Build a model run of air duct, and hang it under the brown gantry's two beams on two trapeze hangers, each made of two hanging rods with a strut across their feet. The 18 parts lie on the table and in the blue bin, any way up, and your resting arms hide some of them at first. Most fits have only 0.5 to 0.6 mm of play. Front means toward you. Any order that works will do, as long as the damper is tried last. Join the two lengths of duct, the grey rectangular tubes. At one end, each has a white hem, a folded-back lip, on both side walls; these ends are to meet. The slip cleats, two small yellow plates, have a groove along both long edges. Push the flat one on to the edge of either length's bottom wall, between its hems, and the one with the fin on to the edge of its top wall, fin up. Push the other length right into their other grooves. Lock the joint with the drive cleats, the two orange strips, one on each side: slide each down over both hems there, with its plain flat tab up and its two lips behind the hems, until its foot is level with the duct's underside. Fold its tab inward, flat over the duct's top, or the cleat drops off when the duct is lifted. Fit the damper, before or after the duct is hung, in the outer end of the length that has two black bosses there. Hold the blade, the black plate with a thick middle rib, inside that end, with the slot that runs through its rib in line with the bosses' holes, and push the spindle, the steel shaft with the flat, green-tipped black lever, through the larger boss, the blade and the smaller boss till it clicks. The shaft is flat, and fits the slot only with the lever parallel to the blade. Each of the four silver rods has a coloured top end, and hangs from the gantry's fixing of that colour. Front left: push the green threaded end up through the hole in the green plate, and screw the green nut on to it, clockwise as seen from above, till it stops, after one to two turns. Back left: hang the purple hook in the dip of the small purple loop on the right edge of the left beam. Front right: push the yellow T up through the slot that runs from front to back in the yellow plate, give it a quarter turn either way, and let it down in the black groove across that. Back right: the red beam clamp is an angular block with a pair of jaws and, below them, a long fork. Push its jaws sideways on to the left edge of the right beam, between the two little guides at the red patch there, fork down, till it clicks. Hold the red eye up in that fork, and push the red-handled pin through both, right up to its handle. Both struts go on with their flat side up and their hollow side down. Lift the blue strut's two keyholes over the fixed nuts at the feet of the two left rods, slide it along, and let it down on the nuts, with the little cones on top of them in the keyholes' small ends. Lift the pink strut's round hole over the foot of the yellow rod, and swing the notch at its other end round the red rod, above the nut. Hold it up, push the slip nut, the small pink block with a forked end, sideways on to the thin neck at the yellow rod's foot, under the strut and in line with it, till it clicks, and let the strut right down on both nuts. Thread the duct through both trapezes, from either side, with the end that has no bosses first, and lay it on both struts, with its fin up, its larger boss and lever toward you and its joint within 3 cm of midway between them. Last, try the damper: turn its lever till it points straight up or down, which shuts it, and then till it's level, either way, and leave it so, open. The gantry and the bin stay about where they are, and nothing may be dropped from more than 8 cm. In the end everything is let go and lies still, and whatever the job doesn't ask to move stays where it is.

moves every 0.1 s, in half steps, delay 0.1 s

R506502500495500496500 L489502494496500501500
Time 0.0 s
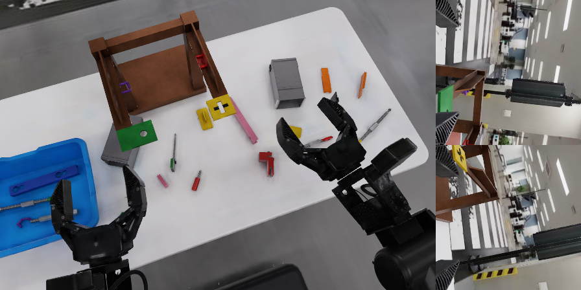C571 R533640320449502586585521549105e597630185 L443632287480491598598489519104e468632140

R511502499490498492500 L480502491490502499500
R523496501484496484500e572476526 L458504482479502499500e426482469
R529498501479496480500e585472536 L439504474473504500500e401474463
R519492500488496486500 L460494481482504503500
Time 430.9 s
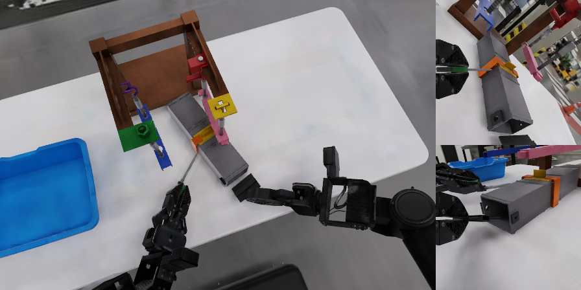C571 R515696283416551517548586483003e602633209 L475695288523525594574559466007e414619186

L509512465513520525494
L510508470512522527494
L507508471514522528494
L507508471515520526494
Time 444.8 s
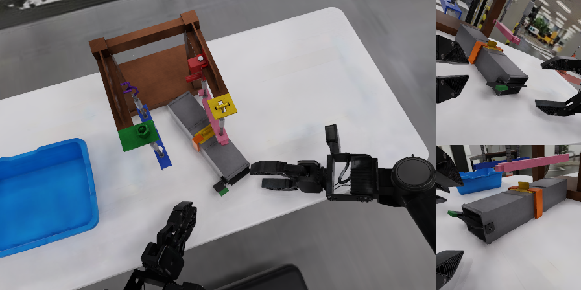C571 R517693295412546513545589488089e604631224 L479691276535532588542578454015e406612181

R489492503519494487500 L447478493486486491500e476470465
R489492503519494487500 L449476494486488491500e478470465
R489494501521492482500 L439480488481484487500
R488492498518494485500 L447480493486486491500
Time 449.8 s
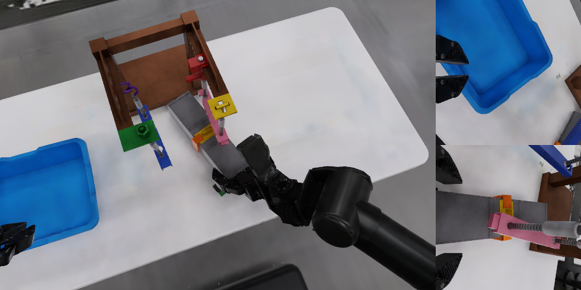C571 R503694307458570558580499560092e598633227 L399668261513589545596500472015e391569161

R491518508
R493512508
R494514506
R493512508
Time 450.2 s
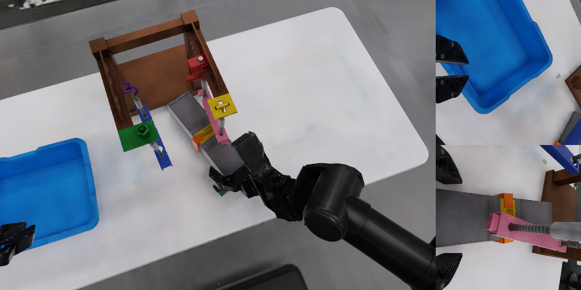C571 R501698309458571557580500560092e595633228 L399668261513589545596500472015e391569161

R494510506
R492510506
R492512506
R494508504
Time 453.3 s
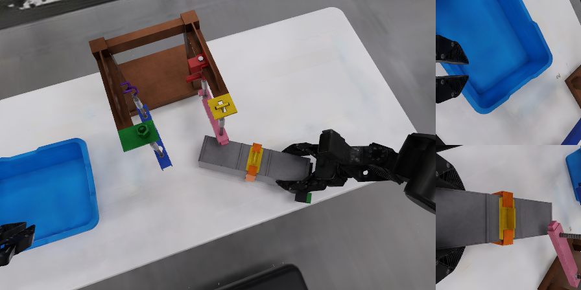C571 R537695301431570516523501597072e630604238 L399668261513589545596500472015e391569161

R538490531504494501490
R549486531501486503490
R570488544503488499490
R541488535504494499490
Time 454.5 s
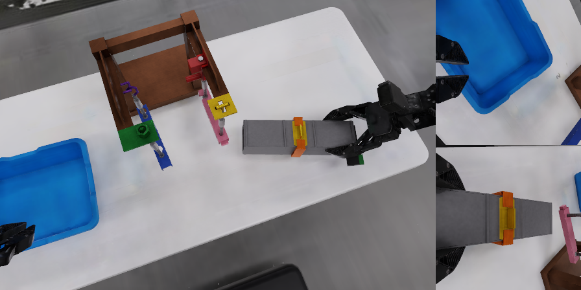C571 R562684319429571501503501600072e628600245 L399668261513589545596500472015e391569161

R452410545503506503490
R460430533
R473452525e496500507
R486476512
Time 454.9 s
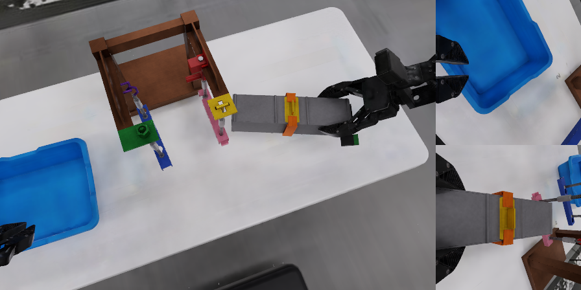C571 R555671326429570504506500600072e629596248 L399668261513589545596500472015e391569161

R489484507
R497492503
R497492503
R497492503
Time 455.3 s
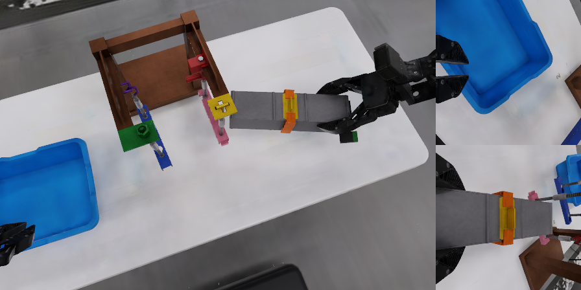C571 R554669327429570504505500600072e628597248 L399668261513589545596500472015e391569161

R497494503
R499496502
hold
hold
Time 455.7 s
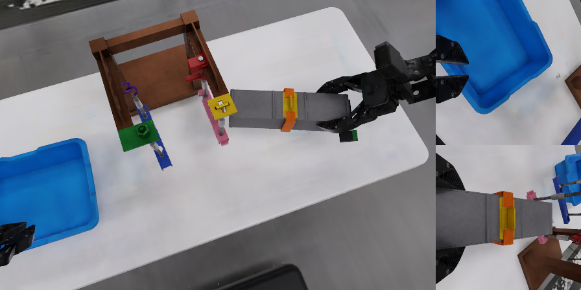C571 R554669327428570504506500600072e628597249 L399668261513589545596500472015e391569161

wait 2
R479498501
R460498501
R443498500
R442502502
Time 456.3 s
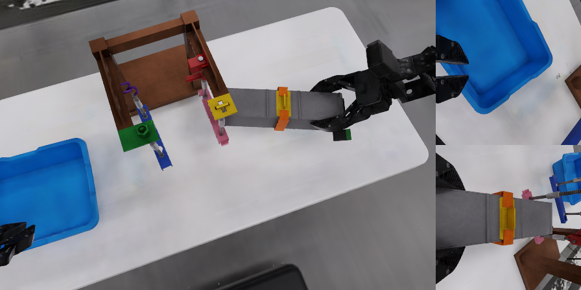C571 R549668328428570504506500600072e627598250 L399668261513589545596500472015e391569161

R441500502
R441500502
R442500504500496500490
R443500507500494500490
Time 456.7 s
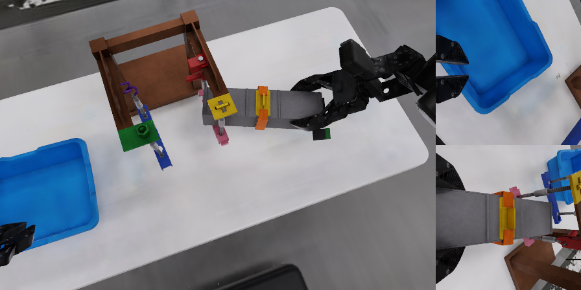C571 R537668328428570504505500600072e621602253 L399668261513589545596500472015e391569161

R448502517498484499490
R450502524498476499490
R452500531500474500490
R454500531502474501490
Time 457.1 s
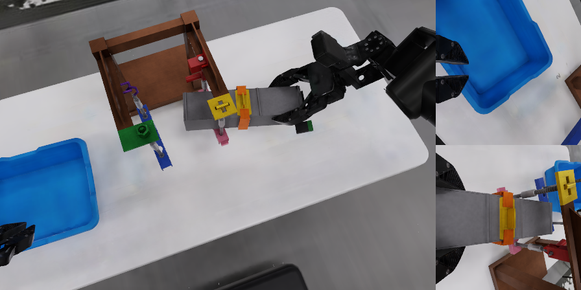C571 R526668331429570493491500600072e609605261 L399668261513589545596500472015e391569161

R454502531500476500490
R455502529501476498490
R455502521501478498490
R456500511500482500490
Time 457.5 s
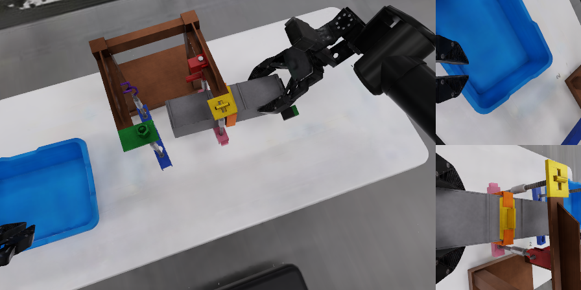C571 R516668336431570480471500596072e592604271 L399668261513589545596500472015e391569161

R458502499498490499490
R457504490
R457504484
R458502482
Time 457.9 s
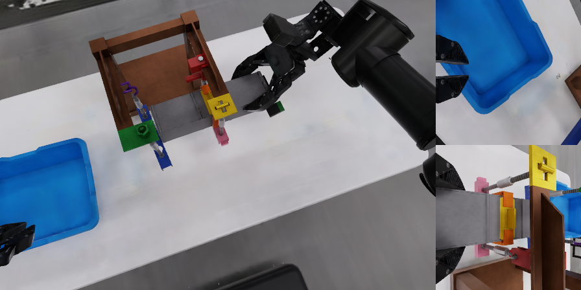C571 R507668336433570475466500594072e581602275 L399668261513589545596500472015e391569161

R471504486
R478504489
R480504489
R477504488
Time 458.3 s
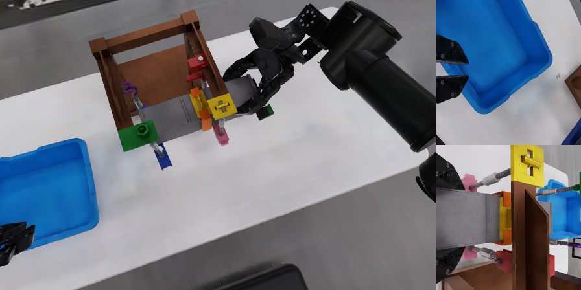C571 R501668333433570475465500594072e580604274 L399668261513589545596500472015e391569161

R480504489
R486504491
R487504494
R485504493
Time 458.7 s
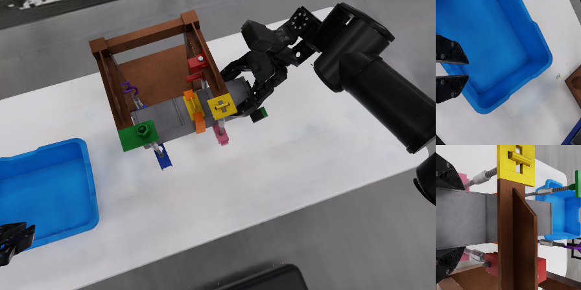C571 R498668332433569475465500594072e580604274 L399668261513589545596500472015e391569161

R484504492
R487504494
R496504494
R499504497
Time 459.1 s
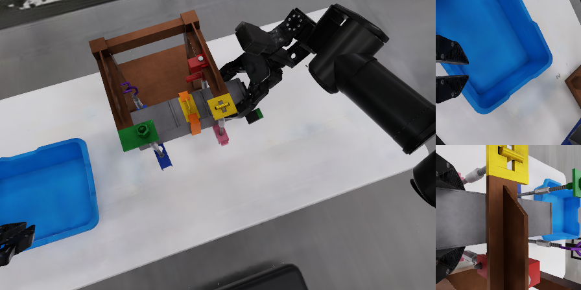C571 R496667331433569475465500594072e579604274 L399668261513589545596500472015e391569161

R501504498
R502504501
R500504500
hold
hold
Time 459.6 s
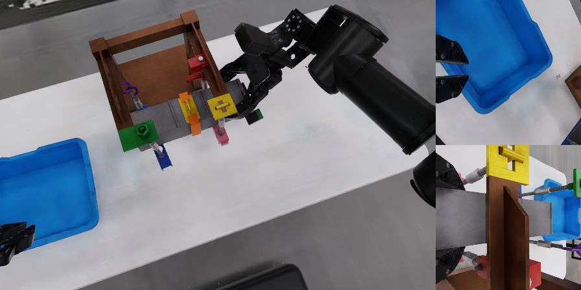C571 R496668331433570475465500594072e579605274 L399668261513589545596500472015e391569161

hold
R500506500
R498510499502498501490
R499512497
R499512497
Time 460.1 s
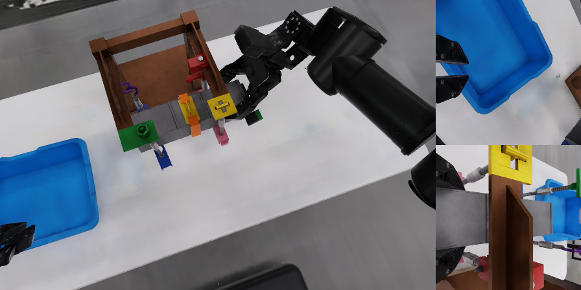C571 R495669331433570475464500593072e578605274 L399668261513589545596500472015e391569161

R500512500
R501510498
R500506500
R500506500
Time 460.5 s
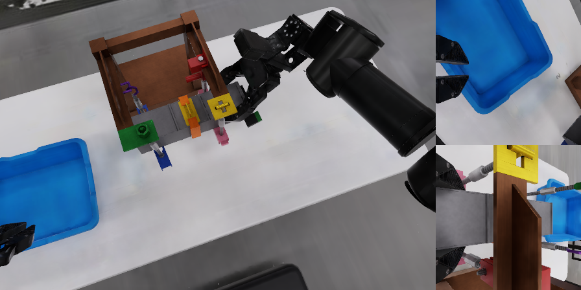C571 R495671331433570475464499593072e577605274 L399668261513589545596500472015e391569161

R501506498
R503506499
R503506499
R503506499
R503506499
R500500500
hold
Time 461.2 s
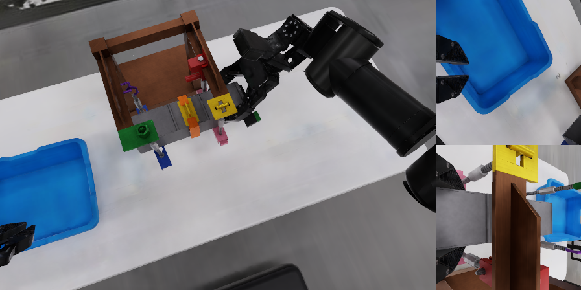C571 R495671331433569475464499593072e576605274 L399668261513589545596500472015e391569161

hold
hold
hold
R500500500500500500524
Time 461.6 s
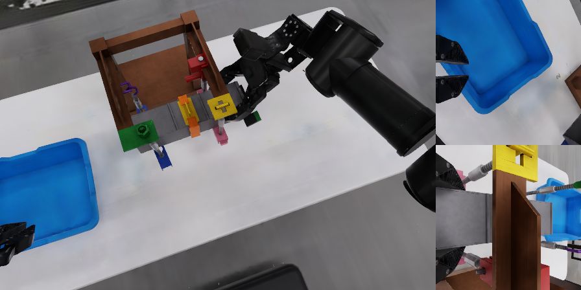C571 R495671331433570475464499593072e576605274 L399668261513589545596500472015e391569161

R500500500500500500524
R500500500500500500521
R500500500500500500509
hold
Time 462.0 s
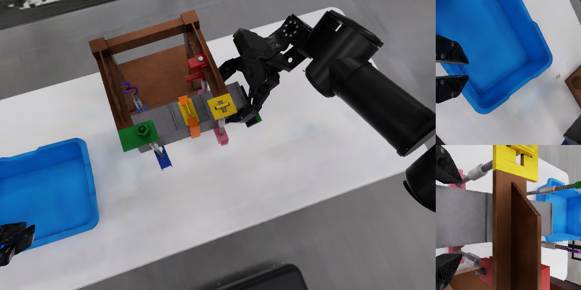C571 R495671331433570475464499593094e576605274 L399668261513589545596500472015e391569161

hold
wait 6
R506492502
R513486504
R530470512
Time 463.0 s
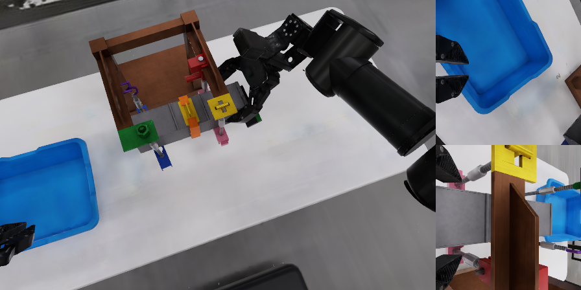C571 R495670331433570475464499593095e577605274 L399668261513589545596500472015e391569161

R542458518
R546452521501502503500
R544452521499504504500
R535466509494512506460
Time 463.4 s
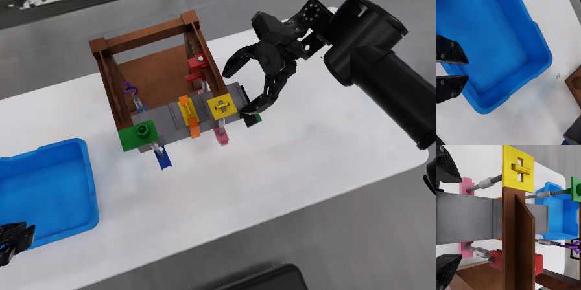C571 R503663334432569475465500594095e584603274 L399668261513589545596500472015e391569161

R527480502489520509460
R518498489484524511460
R515504486481526513462
R514508482480528515474
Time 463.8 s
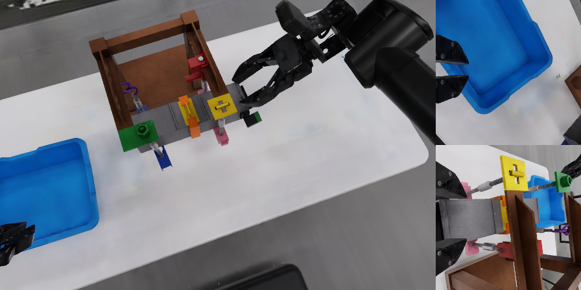C571 R508659334424561479479507598052e592605270 L399668261513589545596500472015e391569161

R513506485480528515485
R516508484479528512495
R516508484479528512500
R518510483479528512500
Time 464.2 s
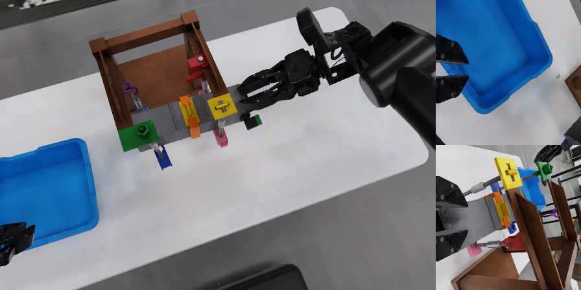C571 R510659331414550488498521598032e600610263 L399668261513589545596500472015e391569161

R518512483479528512500
R518512483481528513500
R516512482479530512500
R517512480479528512500
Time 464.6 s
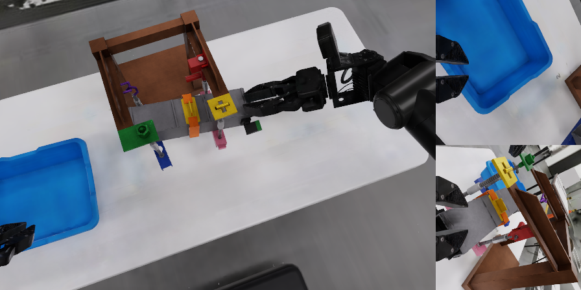C571 R512660328408540501516535592032e607614254 L399668261513589545596500472015e391569161

R519512481479528512500
R518512483479528512500
R516506484480528515500e510530438
R516506484480530515500e504530436
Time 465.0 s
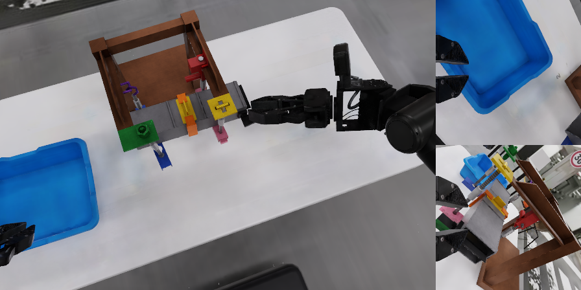C571 R515662325406532515530551581032e612619243 L399668261513589545596500472015e391569161

R516506484480530515500
R518506485480528515500
R516508484479528514500
R515508486479528512500
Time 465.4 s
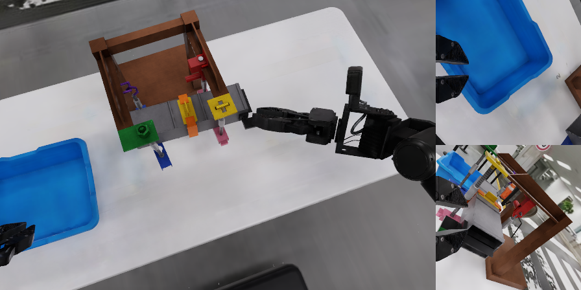C571 R518663322408525531540566564032e612624230 L399668261513589545596500472015e391569161

R515506486481528513500
R518504485480530515500
R518506485480530515500
R515506486481528513500
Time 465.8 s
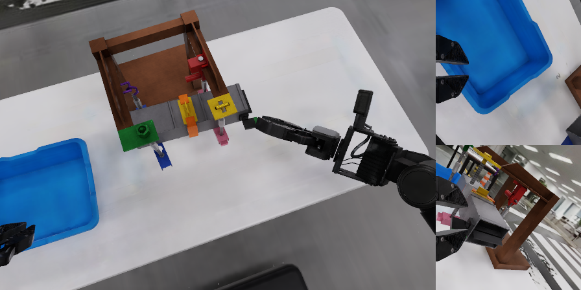C571 R520665319414522546544578544032e610629217 L399668261513588545596500472015e391569161

R514504488484526511500
R511502491489518509500
R511502493489516507500
R512502496489520509500
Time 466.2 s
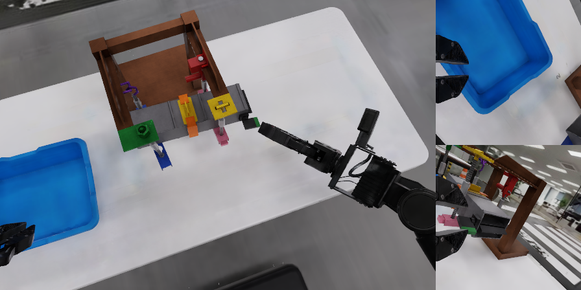C571 R522666316421522557544586527032e606631206 L399668261513588545596500472015e391569161

R511502491489518509500
R509502492489514507500
R509500497492512506500
R507500498497508503500
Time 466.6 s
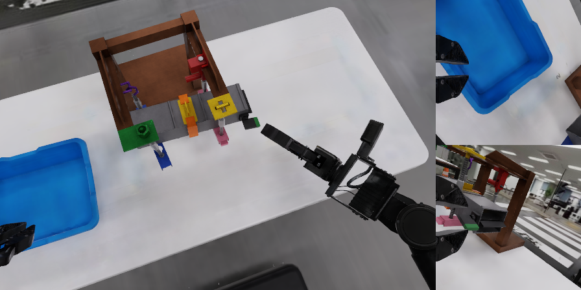C571 R524666315426523564541590515032e603632199 L399668261513588545596500472015e391569161

R504500501e511496499
R503498503e513494504
hold
hold
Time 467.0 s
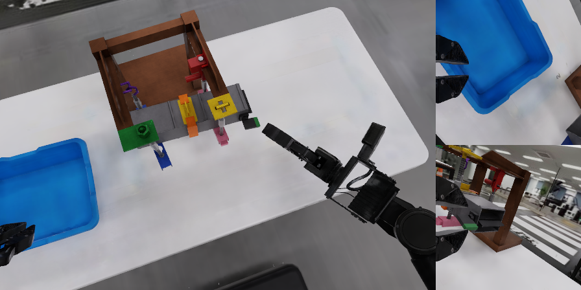C571 R524666315428522566541590514032e603631198 L399668261513588545596500472015e391569161

hold
R500504500498500506500
R500504500496500511500
R498510499491502520500
R496512501491504529500
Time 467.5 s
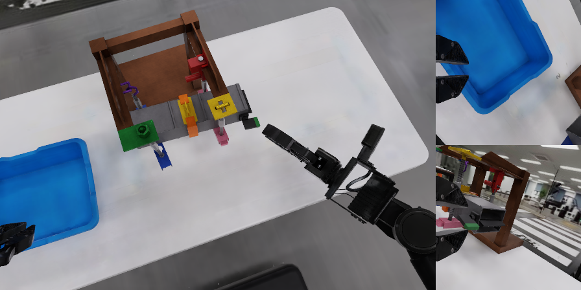C571 R524666315426519565535593512032e603632198 L399668261513588545596500472015e391569161

R497516503489506532500e498504512
R497516501487504534500e501502517
R494518498488502532500
R494516500489504532500
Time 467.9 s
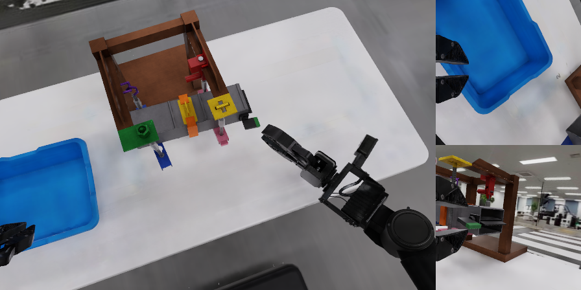C571 R523668315425506566511599504032e601633200 L399668261513588545596500472015e391569161

R494516500489504532500
R496518501488504532500e494506525
R491514510489504526500e497504528
R481514513492500516500
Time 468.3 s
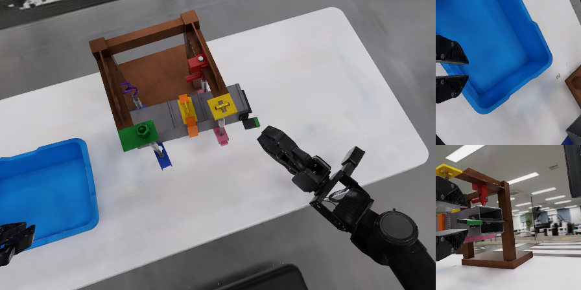C571 R522670315428493569487599496032e597635204 L399668261513588545596500472015e391569161

R479502518497500510500
R479498520
R482498517
R487500515e506498521
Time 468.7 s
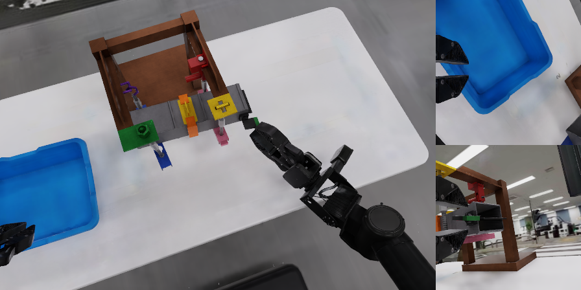C571 R518670318428490569481598494032e595636208 L399668261513588545596500472015e391569161

R489500513e512496521
R488500511
R492500506
R495500509
